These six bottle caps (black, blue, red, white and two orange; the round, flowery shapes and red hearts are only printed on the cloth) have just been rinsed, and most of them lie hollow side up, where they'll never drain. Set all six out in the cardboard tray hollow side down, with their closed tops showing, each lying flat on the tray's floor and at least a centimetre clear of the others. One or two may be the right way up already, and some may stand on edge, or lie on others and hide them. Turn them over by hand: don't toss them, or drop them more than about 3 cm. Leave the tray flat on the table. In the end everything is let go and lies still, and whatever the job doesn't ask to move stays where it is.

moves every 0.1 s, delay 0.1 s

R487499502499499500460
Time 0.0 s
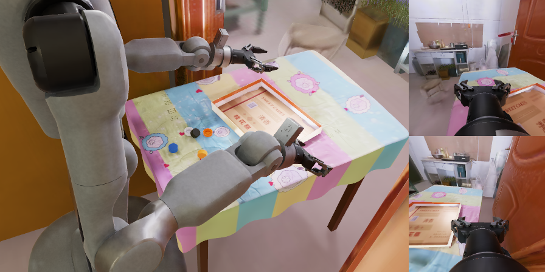C547 R580701417568559544556497417102e459653324 L561698528593527525526500403102e409659474

R475498503499498501460
R458497506496490503460
R450495506493484504473e507479460
R448493506492479504485e522470451
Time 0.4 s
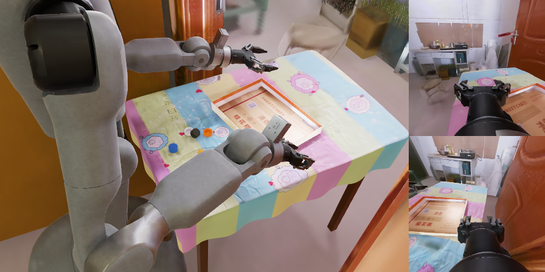C547 R565699419560564549566496425052e460648316 L561698528593527525526500403102e409659474

R446494507491476504494
R446495506491475504500
R447495505492474503500e545454463
R447496505494474503500
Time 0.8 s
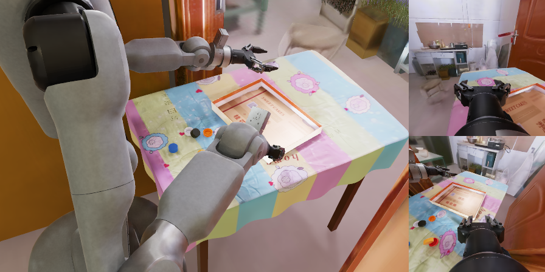C547 R542698422536573558588494454047e474633299 L561698528593527525526500403102e409659474

R447496506496474503500
R448497506497474502500e530468487
R448498505498474502500e529472492
R447500504499473503500
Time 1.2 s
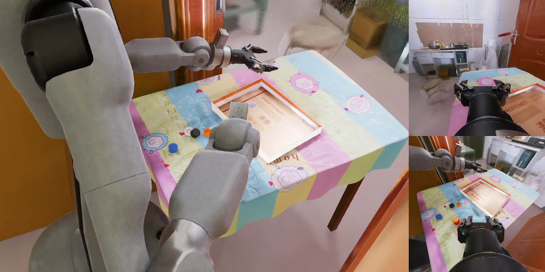C547 R519697424509577563600496491047e485621293 L561698528593527525526500403102e409659474

R448501505500474503500
R450504506502475502500
R450507506503475502500
R454511506503478503500
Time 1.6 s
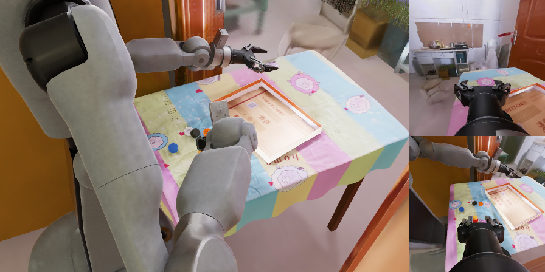C547 R497698427481575563596499530047e492618294 L561698528593527525526500403102e409659474

R459512508503482503500
R469515507502488502500
R475517507502492501500
R484518505501496501500
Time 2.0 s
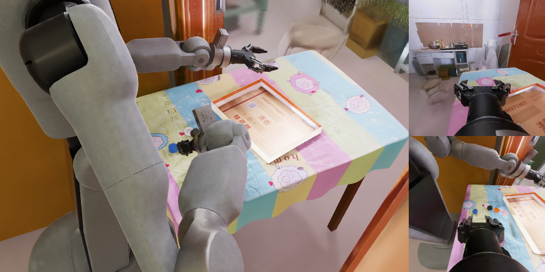C547 R483703430467572561588500548047e493623298 L561698528593527525526500403102e409659474

R489518504
R495512502
R497504501
hold
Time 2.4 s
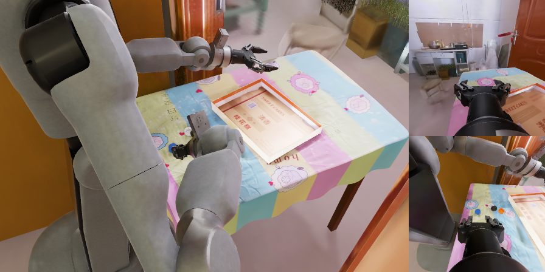C547 R480708431465571561587501549047e493626300 L561698528593527525526500403102e409659474

hold
R497505504
R495510508
R491515511
R490519513500499500500
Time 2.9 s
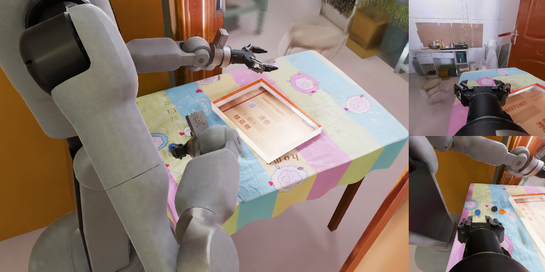C547 R479710433465571561587500549047e493628302 L561698528593527525526500403102e409659474

R489519513
R490518513
R492515512
R492514510
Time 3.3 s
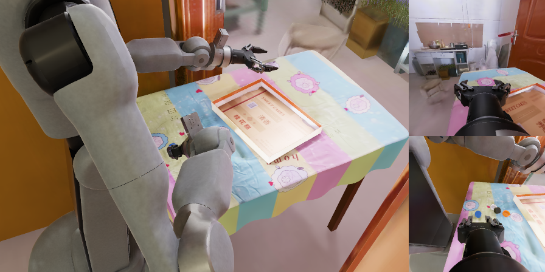C547 R475717439465571561587500550047e492634308 L561698528593527525526500403102e409659474

R494512508
R494510507
R496507505
R497505503
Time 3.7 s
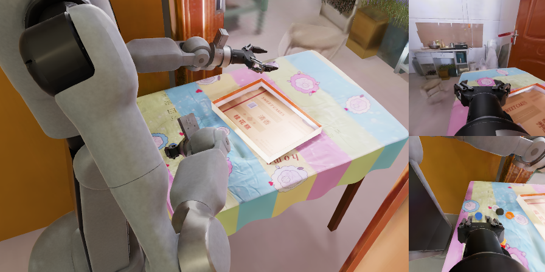C547 R473721442465571561587500550047e491637311 L561698528593527525526500403102e409659474

R498503501500500500470
R499502501500500500470
R499501500500500500480
R499501500500500500489
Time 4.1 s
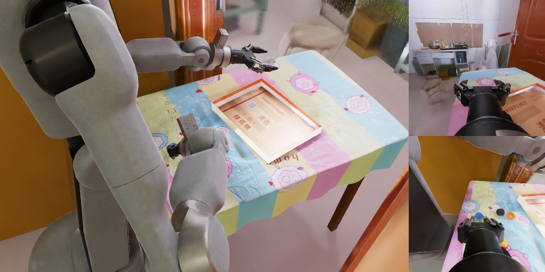C547 R473722443465571561587500550028e491638312 L561698528593527525526500403102e409659474

R500496499500500500489
R500492499500500500489
R500482498
R501474499
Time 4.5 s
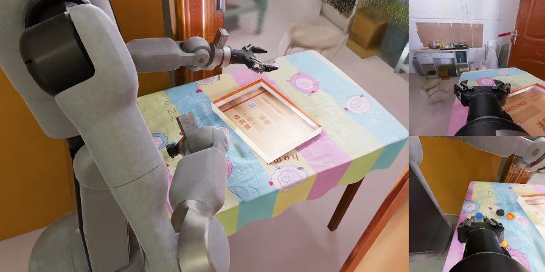C547 R472719442465572560587501550028e491637311 L561698528593527525526500403102e409659474

R502473500
R502476500
R502487500
R502495501
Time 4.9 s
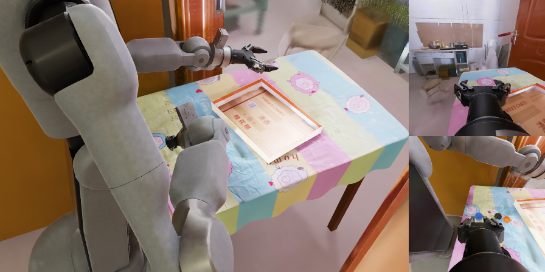C547 R473710442465571561587500550028e492634309 L561698528593527525526500403102e409659474

hold
hold
R509487505
R517475511
R533466522501502499490
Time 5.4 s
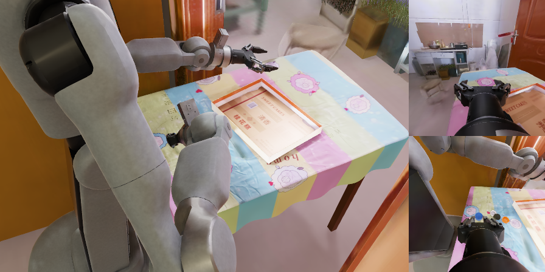C547 R474707443464572560587501550028e494634310 L561698528593527525526500403102e409659474

R540465527
R549469532502502499490
R554475534501503499490
R557484535500503499490
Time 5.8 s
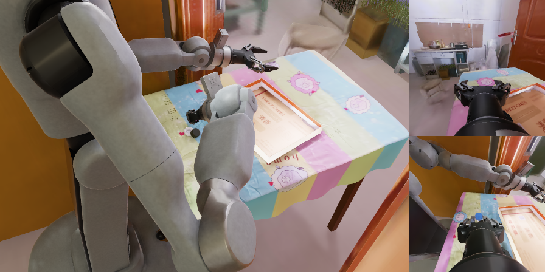C547 R493694455466571562588501547028e503634321 L561698528593527525526500403102e409659474

R557488537500503499490
R557500536500503500490
R557508536500503500490
R552522532499503500490
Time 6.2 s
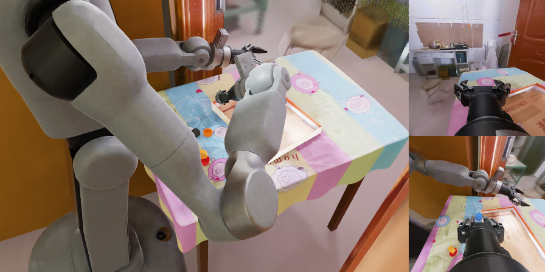C547 R512691469468571563589500545028e511635334 L561698528593527525526500403102e409659474

R545531529499503500490
R532540520
R523542514
R514541508
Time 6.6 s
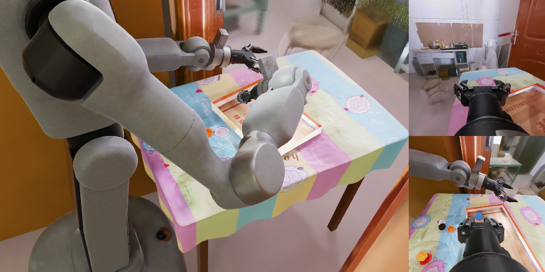C547 R528703480470571564590500543028e515635350 L561698528593527525526500403102e409659474

R509537505
R505531502
R502527501
R500520500
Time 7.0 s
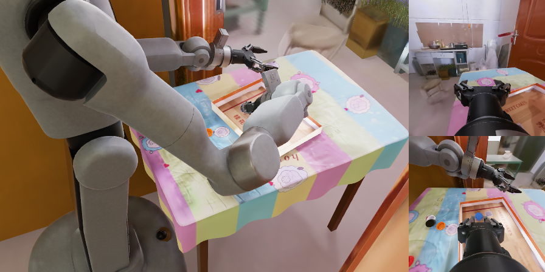C547 R531716482470571564591500542028e514637358 L561698528593527525526500403102e409659474

R499515499
R500508499500501500518
R499504500500501500518
R499501500500500500514
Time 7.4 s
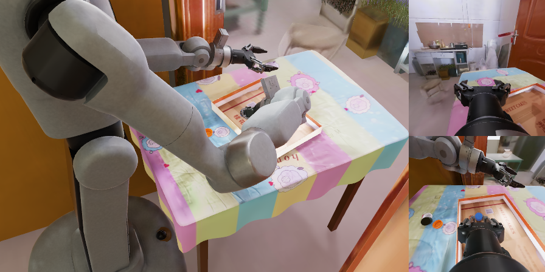C547 R531721482470571564591501541041e513638359 L561698528593527525526500403102e409659474

Re503497499
hold
hold
hold
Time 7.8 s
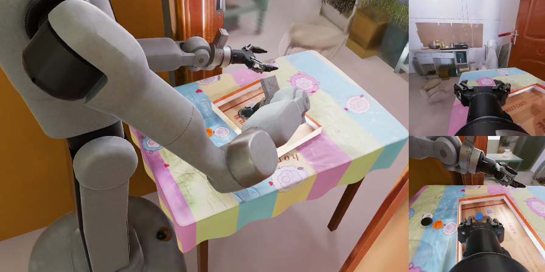C547 R531721482470571564591501542045e513637359 L561698528593527525526500403102e409659474

hold
hold
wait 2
R500488498
R500475497
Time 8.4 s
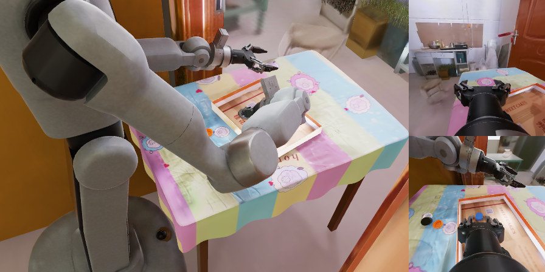C547 R531720482470571563591501541045e514637357 L561698528593527525526500403102e409659474

R496459492501498500500
R491449488502495499500
R481450477503493499500
R472454469504491499500
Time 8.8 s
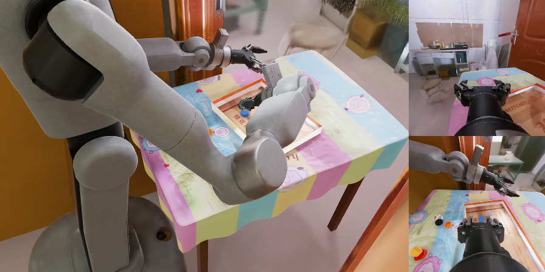C547 R528702476467570563589500546045e516633346 L561698528593527525526500403102e409659474

R462472460503490499500
R456486457503491499500
R453501459503491500500
R456511462503492500500
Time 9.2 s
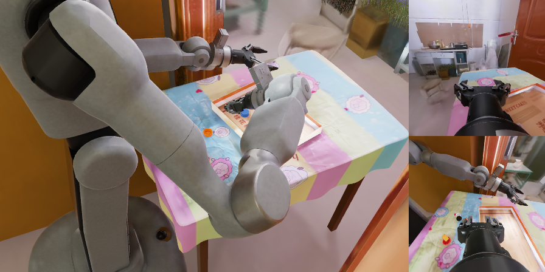C547 R515694461461568562583496556045e514630331 L561698528593527525526500403102e409659474

R462519470502493500500
R467524476501494501500
R474525485501496501500
R479527489500497500500
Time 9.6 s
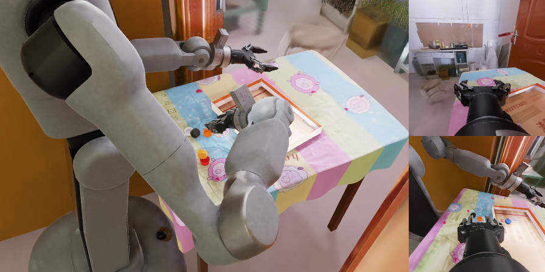C547 R501702450456566561577494563045e509630321 L561698528593527525526500403102e409659474

R486524495
R491520500
R495511502
R497505500
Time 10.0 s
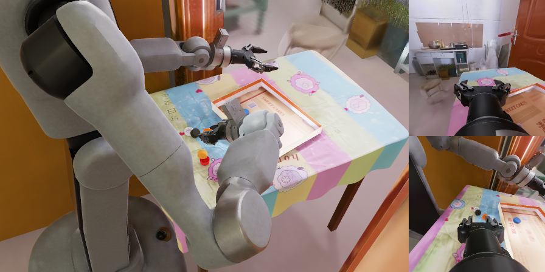C547 R496710448455566559576494565045e506633321 L561698528593527525526500403102e409659474

hold
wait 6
R497504504
R494508508499500500500
R490512511497500500500
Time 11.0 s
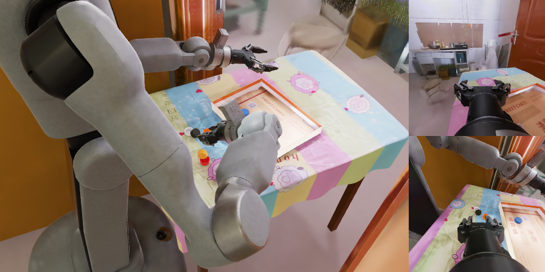C547 R496712449455567559576494565045e506634322 L561698528593527525526500403102e409659474

R489514513496500499500
R490512513
R492510511498499499500
R495510508
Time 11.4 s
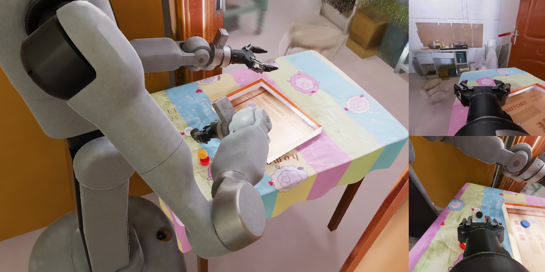C547 R491717454455569556576496565045e505637328 L561698528593527525526500403102e409659474

R495508508
R498506505
R498505503
R498503501500500500471
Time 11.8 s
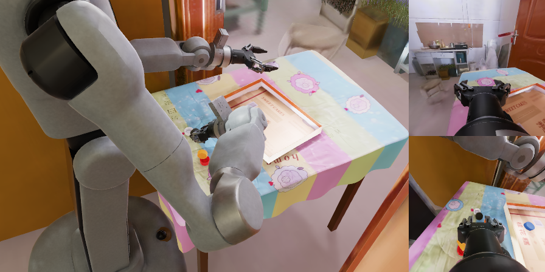C547 R490720457456570556575496566045e505639331 L561698528593527525526500403102e409659474

R498501500500500501471
R500500500500500500481
R500500500500500500487
R500495500500500500487
